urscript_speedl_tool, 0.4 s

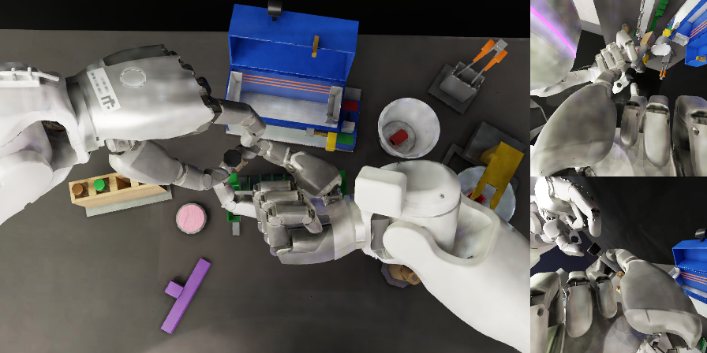R -39 536 109, -71 -40 57, 65 -9 75, 11, tips -48 -78 195, -46 -94 195, -29 -70 100, -9 -76 95, 9 -85 85. L -37 494 103, 50 84 -21, 60 -16 78, 30, tips -47 77 194, -44 115 194, -23 78 97, -4 79 91, 17 85 83. Camera 866, -1 99 16, 100 1 0

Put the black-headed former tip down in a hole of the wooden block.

speedl(in_tool([0.000, 0.000, 0.000, 0.00, 0.00, 0.00]), a=5) # right
rq_move(255) # right
set_thumb([0.000, 0.000, 0.000]) # right
set_index([0.000, 0.000, 0.000]) # right
set_middle([0.000, 0.000, 0.000]) # right
set_ring([0.000, 0.000, 0.000]) # right
set_little([0.000, 0.000, 0.000]) # right
speedl(in_tool([0.007, -0.002, 0.010, 0.00, 0.00, 0.00]), a=5) # left
rq_move(173) # left
set_thumb([0.000, 0.000, 0.000]) # left
set_index([0.000, 0.000, 0.000]) # left
set_middle([0.000, 0.000, 0.000]) # left
set_ring([0.000, 0.000, 0.000]) # left
set_little([0.000, 0.000, 0.000]) # left
